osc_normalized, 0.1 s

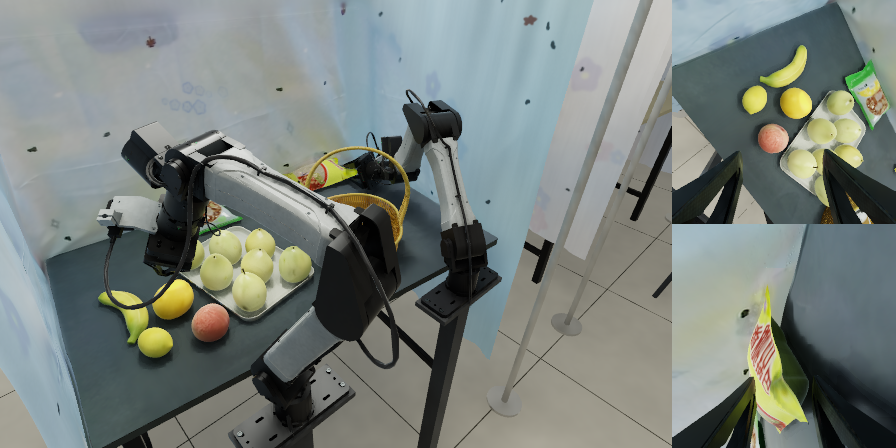R 546 -389 38, 93 16 -33, -31 -17 -94, 45. L 231 299 260, 52 15 -84, 73 -59 35, 65. Camera -384 459 719, 62 -53 -58, -65 -76 -1

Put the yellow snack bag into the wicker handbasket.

[0.000, 0.000, 0.000, 0.000, 0.000, 0.000, 0.07, 0.000, 0.000, 0.000, 0.000, 0.000, 0.000, -0.30]
